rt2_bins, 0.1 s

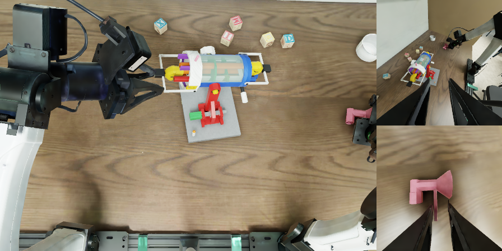R 314 -503 37, 46 -32 -83, -22 -94 24, 27. L 277 75 374, 26 -83 -49, -92 -37 15, 35. Camera 40 33 856, 32 -3 -95, 0 -100 4

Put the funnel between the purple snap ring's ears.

0 128 128 128 128 128 128 189 128 128 128 128 128 128 165
